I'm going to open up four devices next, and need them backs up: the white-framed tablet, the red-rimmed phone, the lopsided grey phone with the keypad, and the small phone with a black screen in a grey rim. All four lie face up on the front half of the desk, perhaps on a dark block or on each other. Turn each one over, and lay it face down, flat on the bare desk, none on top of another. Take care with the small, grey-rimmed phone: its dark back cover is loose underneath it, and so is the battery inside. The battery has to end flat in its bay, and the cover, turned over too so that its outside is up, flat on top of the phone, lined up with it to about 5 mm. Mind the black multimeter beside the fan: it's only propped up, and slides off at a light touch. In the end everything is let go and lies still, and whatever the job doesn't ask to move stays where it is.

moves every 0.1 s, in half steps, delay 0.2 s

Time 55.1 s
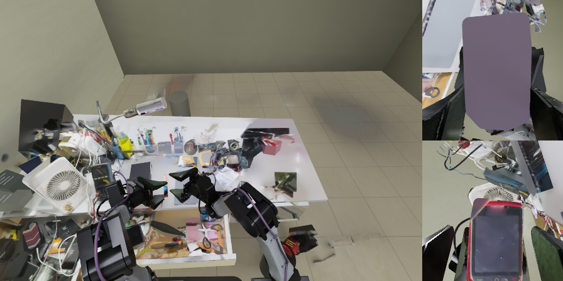C547 R451696372422517561493593464087 L444691360559536572511408537066

R552474445516498482500 L494514511499510525490
R552472445523502472500 L490522518499510537490
R552482442525506462500 L491530522496510545490
R557494438522512451500 L491536525496512551490
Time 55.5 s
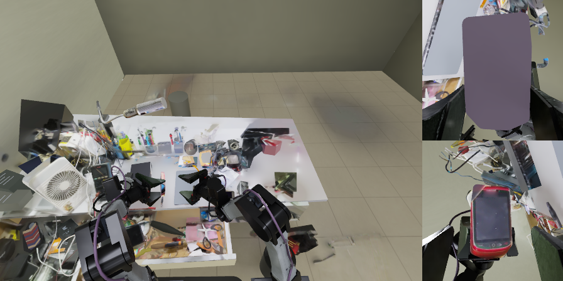C547 R461693367424519563496594467087 L441691362558540572520408534066

R561504439520514445500 L490538524496512554490
R558514436517514440500 L485540522496510556490
R561528436513516435500 L483540522494510558490
R565538438510516429500 L481538524496510559490
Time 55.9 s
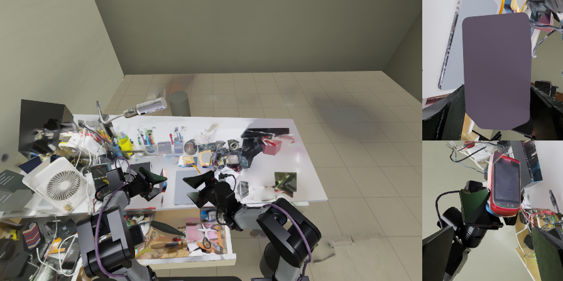C547 R469683358430519569508598482087 L440694367552551569543415531066

R571544438507516427500 L480538525496510559490
R579548441506514425500 L478538524496508559490
R586554442503514422500 L477536525496508559490
R594562448499512421500 L474534528497508561490
